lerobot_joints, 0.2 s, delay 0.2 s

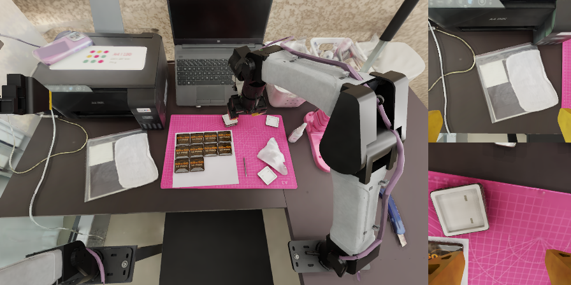R joints 24 130 111 -63 4 14, 434 -128 71, 15 -2 -99, 17 -99 4, 63. L joints 13 78 97 -81 5 11, 285 358 313, 47 2 -88, 2 -100 -1, 94. Camera 56 0 562, 48 -3 -88, -3 -100 2
{"right_j1.pos": 24.3, "right_j2.pos": 130.2, "right_j3.pos": 110.6, "right_j4.pos": -63.2, "right_j5.pos": 4.3, "right_j6.pos": 14.1, "right_grip.pos": 67, "left_j1.pos": 12.6, "left_j2.pos": 78.0, "left_j3.pos": 96.8, "left_j4.pos": -81.1, "left_j5.pos": 5.0, "left_j6.pos": 10.5, "left_grip.pos": 100}

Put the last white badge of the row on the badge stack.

{"right_j1.pos": 19.2, "right_j2.pos": 113.0, "right_j3.pos": 84.1, "right_j4.pos": -38.0, "right_j5.pos": 12.7, "right_j6.pos": 22.8, "right_grip.pos": 68, "left_j1.pos": 12.6, "left_j2.pos": 78.0, "left_j3.pos": 96.8, "left_j4.pos": -81.1, "left_j5.pos": 5.0, "left_j6.pos": 10.5, "left_grip.pos": 100}
